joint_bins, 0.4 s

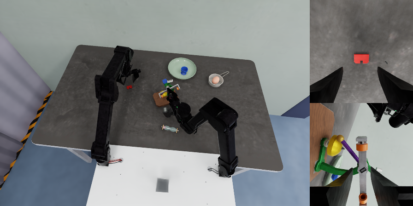R joints 47 118 41 80 21 -113, 388 -6 112, 91 40 0, -14 32 94, 33. L joints -5 138 132 -82 0 -28, 471 256 58, -2 1 -100, 39 -92 -2, 62. Camera -181 40 911, 52 3 -86, 9 -100 1

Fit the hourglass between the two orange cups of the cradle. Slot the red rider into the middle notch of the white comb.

148 94 107 87 159 152 164 127 117 109 142 125 127 205
